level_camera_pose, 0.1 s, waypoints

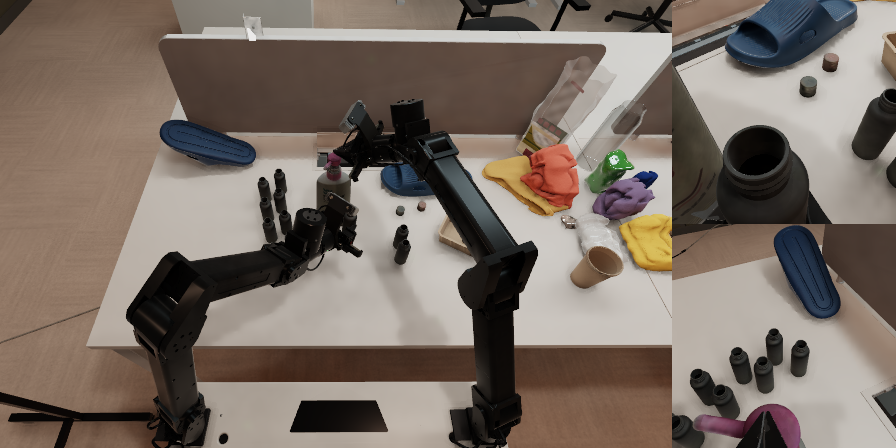R 15 586 597, -83 43 36, 40 0 92, 0. L 44 741 508, 58 43 70, 77 -1 -63, 31. Camera 863, 1 82 57, 100 -2 0
R504647399417543536540500592000 L511685377558543570577499437031

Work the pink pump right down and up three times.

R504647399418544536540500592000 L523691378563539567573499432000
